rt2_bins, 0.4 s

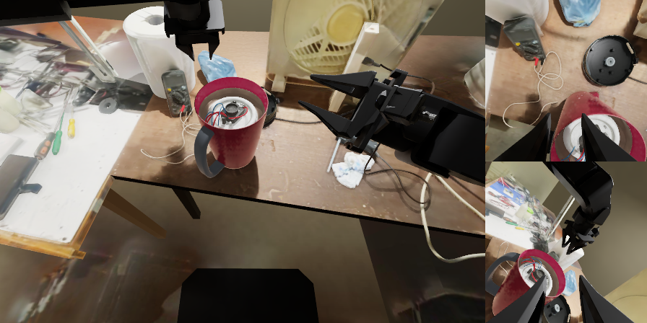R 455 -73 324, 52 86 0, 66 -40 64, 34. L 649 114 256, 26 4 -97, 13 -99 0, 33. Base. Camera 217 24 534, 51 0 -86, 0 -100 0

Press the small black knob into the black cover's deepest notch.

1 128 128 128 128 128 128 167 128 128 128 128 128 128 171 128 128 128
